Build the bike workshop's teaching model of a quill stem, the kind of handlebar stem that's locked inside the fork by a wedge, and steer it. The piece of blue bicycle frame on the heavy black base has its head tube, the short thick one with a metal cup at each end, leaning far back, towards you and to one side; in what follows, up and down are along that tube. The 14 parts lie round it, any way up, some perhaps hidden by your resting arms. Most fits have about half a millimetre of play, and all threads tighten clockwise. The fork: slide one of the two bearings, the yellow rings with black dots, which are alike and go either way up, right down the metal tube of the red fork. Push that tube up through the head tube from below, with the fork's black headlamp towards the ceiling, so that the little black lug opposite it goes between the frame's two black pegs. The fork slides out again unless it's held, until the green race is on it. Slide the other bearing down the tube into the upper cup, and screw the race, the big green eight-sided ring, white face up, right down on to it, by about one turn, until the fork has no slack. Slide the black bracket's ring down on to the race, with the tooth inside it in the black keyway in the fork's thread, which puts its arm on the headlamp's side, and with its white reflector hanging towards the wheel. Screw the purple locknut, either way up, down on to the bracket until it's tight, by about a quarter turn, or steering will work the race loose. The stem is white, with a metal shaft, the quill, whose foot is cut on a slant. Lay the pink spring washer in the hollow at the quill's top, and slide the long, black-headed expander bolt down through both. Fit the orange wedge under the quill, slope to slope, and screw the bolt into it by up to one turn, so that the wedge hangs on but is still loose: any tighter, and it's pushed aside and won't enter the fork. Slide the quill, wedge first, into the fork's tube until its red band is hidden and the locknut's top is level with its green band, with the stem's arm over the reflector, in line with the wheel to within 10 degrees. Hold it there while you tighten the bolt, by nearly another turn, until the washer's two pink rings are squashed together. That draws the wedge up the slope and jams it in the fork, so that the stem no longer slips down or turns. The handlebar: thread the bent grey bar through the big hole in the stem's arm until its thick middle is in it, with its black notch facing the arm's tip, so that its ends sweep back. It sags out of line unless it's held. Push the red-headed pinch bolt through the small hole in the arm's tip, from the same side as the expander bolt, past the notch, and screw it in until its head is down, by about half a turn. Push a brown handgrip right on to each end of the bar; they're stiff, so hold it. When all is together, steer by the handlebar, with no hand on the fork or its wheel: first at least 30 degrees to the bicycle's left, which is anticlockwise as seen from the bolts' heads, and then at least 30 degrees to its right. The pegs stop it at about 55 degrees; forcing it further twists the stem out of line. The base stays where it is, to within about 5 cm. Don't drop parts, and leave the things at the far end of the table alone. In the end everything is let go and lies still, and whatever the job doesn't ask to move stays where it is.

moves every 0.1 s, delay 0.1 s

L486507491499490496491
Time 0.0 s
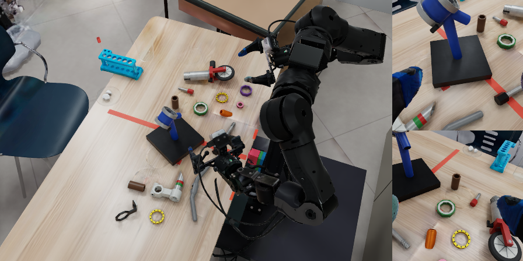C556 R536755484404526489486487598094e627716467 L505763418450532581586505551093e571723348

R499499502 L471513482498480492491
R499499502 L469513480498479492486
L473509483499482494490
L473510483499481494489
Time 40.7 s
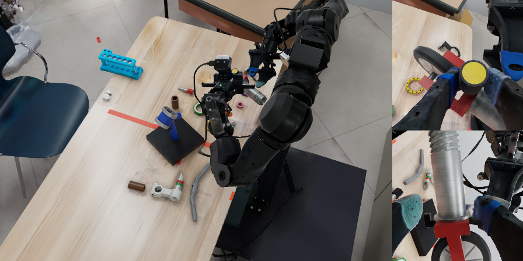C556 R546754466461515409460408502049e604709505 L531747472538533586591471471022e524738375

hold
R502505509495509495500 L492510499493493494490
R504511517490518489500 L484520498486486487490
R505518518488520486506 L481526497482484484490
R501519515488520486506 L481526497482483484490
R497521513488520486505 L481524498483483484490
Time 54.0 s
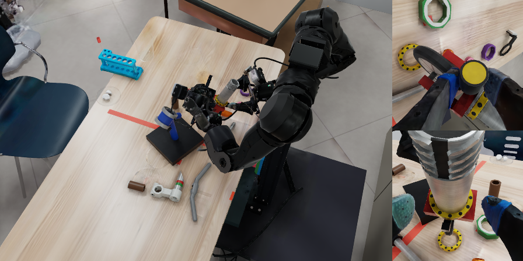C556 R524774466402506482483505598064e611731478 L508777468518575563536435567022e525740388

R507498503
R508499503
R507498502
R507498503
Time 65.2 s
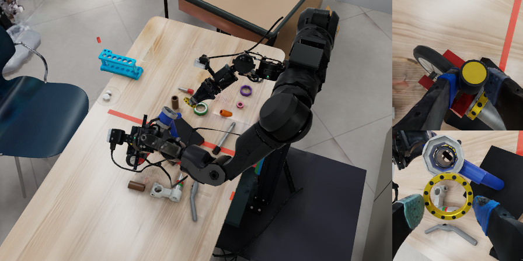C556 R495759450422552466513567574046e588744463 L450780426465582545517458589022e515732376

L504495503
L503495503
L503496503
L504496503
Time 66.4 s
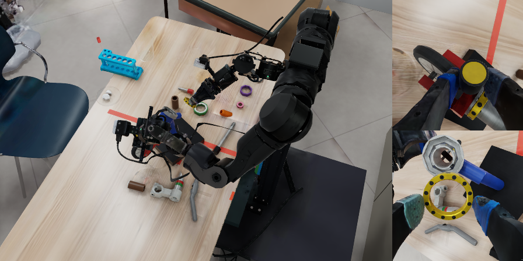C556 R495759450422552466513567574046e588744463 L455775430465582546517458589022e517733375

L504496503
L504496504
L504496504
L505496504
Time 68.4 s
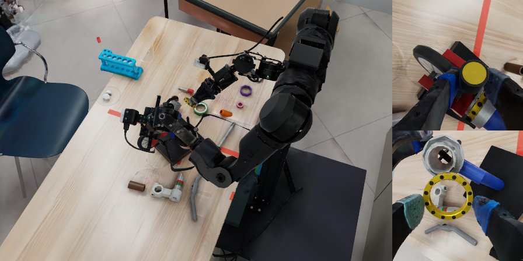C556 R495759450422552466513567574046e588744463 L460769435464582545518459589022e520736377

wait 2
L500500501
L500500503
L500499503
L501498503
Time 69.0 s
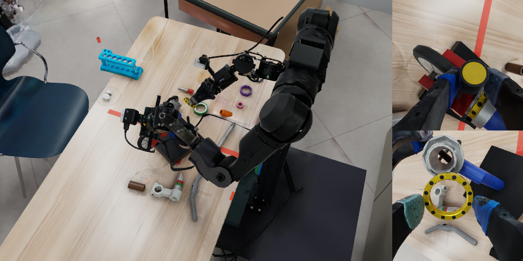C556 R495759450422552466513567574046e588744463 L460769435464582544518460590022e519736377

L502498502501501500490
L502497501501502500490
L502497501
L502498502
L502498502
L502498503
L502498503
L501499504
L501499504
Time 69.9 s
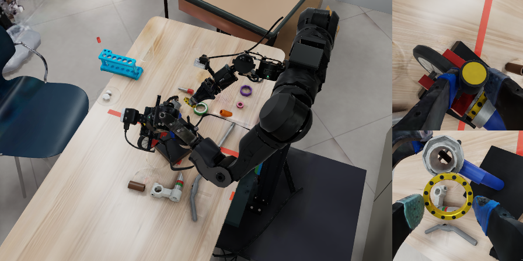C556 R495759450422552466513567574046e588744463 L460769435464582544518460590022e519735377

L501500503
L501500502
L501499502
L501499502
L501499503
L501499503
L501499502
L501500503
L500501503
L500501503
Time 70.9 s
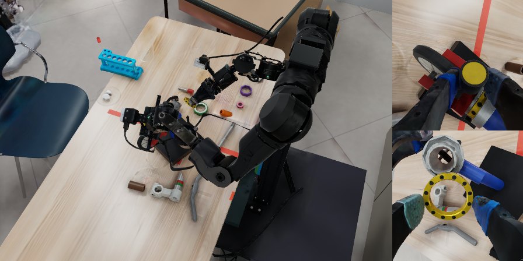C556 R495759450422552466513567574046e588744463 L460768435465582545519459589022e519735377

L498501502
L499501502
L499500502e504504507
Le505505508
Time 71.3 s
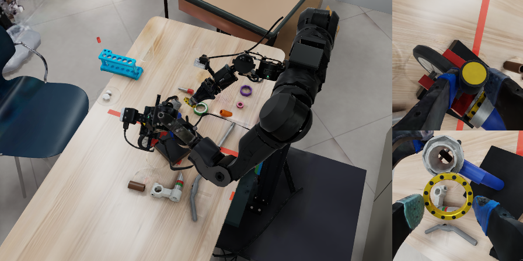C556 R495759450422552466513567574046e588744463 L460768435465583545519459590022e519735378

L501501502
L501501501
hold
hold
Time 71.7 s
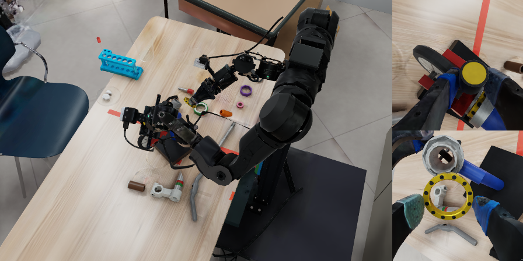C556 R495759450422552466513567574046e588744463 L460768435465583544519460590022e520736379

hold
hold
L500501500
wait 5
L501500499
hold
hold
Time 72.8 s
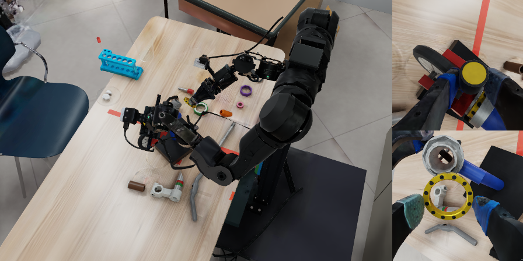C556 R495759450422552466513567574046e588744463 L460768435465582545518459589022e520736379

L500500500
L500500500499499500490
L499500501
L499501502
L500501502
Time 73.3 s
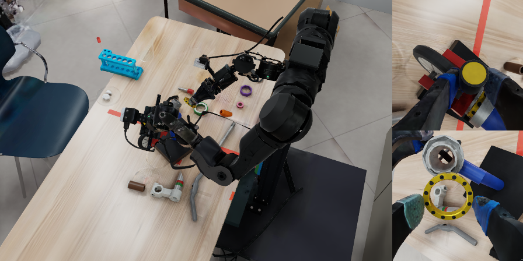C556 R495759450422552466513567574046e588744463 L460768435465583544518460590022e520736379

hold
L500500501
L501500501
hold
L501500502
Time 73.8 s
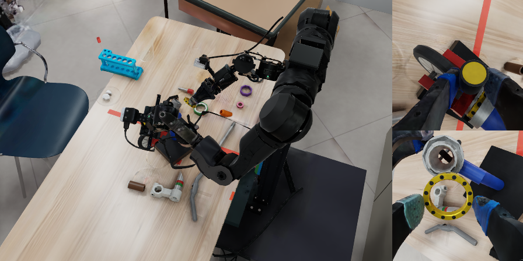C556 R495759450422552466513567574046e588744463 L460768435465583544517460590022e520736380

L501500502
hold
L501499502
L501499502
L501499502
L501499502
L501499501
L501498500
L501498500
L500498500
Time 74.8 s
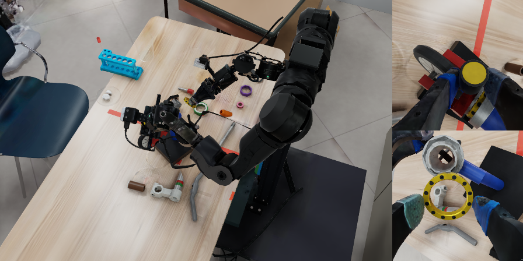C556 R495759450422552466513567574046e588744463 L460768435464583543517460590022e520737380

L500498500
L500498500e504503505
L500498499e504504506
hold
hold
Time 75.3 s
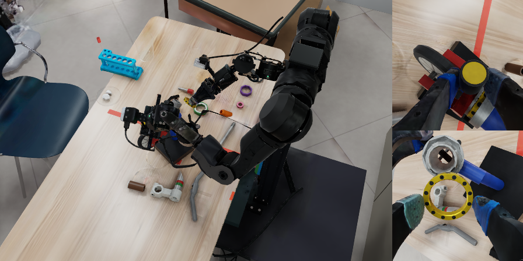C556 R495759450422552466513567574046e588744463 L460768435464583543518461590022e521737381

L500499500
L499500500
L499500499
L499501499
L498501499
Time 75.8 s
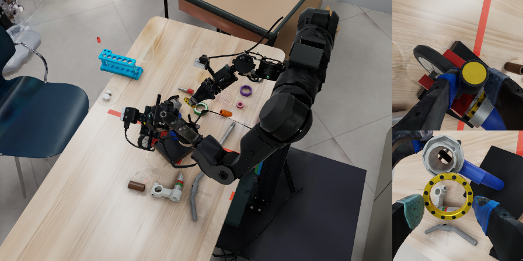C556 R495759450422552466513567574046e588744463 L460768435464582544518460590022e521737381

L498501498
L498501498
L498501499
L498501499
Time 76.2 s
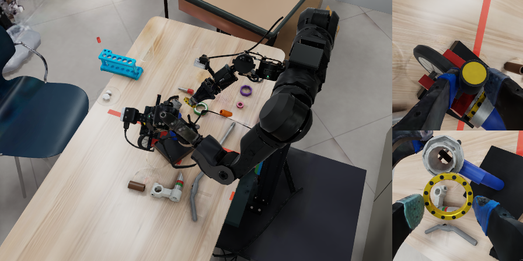C556 R495759450422552466513567574046e588744463 L460768435465582544518460590022e521737381

L498501499
L498501498
L499500499
hold
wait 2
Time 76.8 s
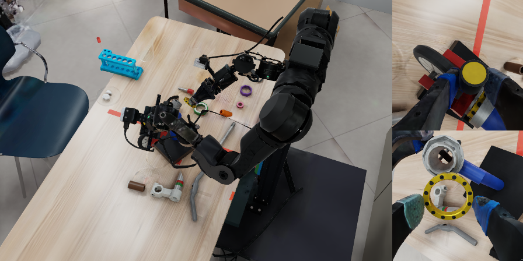C556 R495759450422552466513567574046e587744464 L460768435465582544518460590022e521737381

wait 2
R492485509499498499490 L500499499
R485471519498496497490
R483476517
R489494506
